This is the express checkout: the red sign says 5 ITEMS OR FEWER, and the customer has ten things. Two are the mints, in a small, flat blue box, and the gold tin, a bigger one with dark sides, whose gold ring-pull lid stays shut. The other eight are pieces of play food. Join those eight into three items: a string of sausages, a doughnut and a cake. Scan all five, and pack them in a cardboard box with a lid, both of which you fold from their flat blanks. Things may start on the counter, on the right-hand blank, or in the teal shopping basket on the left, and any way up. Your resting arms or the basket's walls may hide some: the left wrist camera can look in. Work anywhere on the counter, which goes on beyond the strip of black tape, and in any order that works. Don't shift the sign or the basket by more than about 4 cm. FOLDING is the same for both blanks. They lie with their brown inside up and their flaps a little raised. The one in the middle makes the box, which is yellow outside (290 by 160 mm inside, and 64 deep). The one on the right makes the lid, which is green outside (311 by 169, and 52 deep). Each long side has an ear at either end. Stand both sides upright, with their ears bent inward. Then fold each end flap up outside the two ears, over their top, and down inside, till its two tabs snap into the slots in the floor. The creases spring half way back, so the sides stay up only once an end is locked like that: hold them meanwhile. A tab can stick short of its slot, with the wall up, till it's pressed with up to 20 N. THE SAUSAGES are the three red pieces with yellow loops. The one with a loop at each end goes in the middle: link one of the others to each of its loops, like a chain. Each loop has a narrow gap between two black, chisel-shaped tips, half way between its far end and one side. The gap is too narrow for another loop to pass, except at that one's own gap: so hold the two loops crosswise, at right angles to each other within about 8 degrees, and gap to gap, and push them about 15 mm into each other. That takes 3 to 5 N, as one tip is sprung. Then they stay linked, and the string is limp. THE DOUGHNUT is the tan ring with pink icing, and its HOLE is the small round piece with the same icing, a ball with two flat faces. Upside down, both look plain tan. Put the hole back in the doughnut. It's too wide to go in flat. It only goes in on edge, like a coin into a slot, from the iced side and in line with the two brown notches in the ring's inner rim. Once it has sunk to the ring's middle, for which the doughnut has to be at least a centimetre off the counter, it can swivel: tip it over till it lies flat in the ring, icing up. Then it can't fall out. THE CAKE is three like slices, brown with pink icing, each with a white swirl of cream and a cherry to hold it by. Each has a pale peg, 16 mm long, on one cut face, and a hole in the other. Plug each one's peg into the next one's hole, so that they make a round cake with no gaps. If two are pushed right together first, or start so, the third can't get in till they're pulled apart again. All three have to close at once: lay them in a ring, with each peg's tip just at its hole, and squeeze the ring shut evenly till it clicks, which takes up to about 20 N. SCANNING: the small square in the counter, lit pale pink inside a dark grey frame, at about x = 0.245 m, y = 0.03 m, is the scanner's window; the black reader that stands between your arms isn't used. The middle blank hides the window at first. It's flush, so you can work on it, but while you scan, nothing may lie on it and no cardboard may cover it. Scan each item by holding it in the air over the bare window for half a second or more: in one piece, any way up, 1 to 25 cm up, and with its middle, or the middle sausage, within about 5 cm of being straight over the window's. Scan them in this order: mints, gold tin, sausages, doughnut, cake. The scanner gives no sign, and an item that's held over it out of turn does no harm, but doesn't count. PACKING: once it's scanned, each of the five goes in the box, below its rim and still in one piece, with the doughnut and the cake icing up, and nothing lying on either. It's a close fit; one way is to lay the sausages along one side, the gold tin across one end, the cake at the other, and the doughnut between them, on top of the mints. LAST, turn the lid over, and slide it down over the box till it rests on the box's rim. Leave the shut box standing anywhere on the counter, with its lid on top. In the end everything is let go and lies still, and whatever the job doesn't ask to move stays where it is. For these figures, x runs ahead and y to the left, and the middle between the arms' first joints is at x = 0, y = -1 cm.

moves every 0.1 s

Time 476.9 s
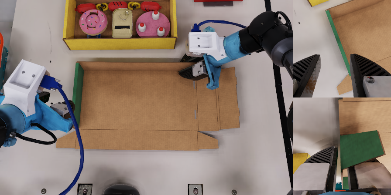C574 R523669318440580496500495400014 L449640287518587545593500464045

R500487499 L495504496
R500487499501499501486 L495504496
R500487499501499501486 L495504496
R500488500 L495504496
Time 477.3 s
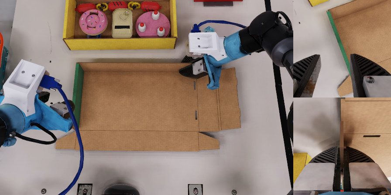C574 R523668317440580496501495400002 L448640287518587546593500464045

R500488500 L496504496
R499488500 L497504496
R500488500 L497503497
R500488500 L498501498
